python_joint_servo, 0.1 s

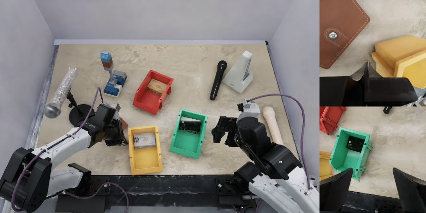R joints 34 24 36 -51 17 29, 166 -228 168, 78 18 -60, 6 -97 -22, 86. L joints -26 67 25 -21 12 -36, 178 157 29, 32 -38 -87, 4 -91 42, 0. Camera -163 15 958, 48 0 -88, 0 -100 0
right.servo_j([0.594, 0.411, 0.621, -0.882, 0.299, 0.510])
right.gripper.move(0.086)
left.servo_j([-0.453, 1.167, 0.441, -0.365, 0.201, -0.625])
left.gripper.move(0.000)

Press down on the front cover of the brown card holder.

left.servo_j([-0.521, 1.262, 0.516, -0.293, 0.204, -0.620])
